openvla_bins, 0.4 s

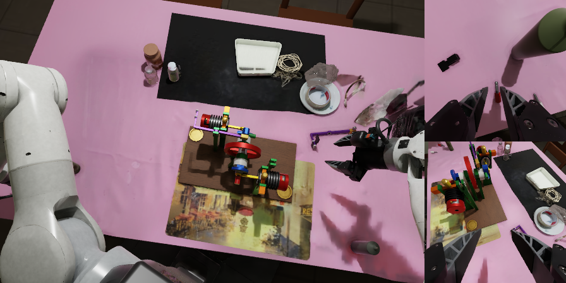R 338 35 785, -48 2 88, 48 -83 28, 56. L -559 116 914, 2 25 97, 88 46 -14, 23. Camera 960, 0 -33 -95

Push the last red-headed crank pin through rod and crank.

128 128 128 128 128 128 177 121 146 127 129 124 113 71
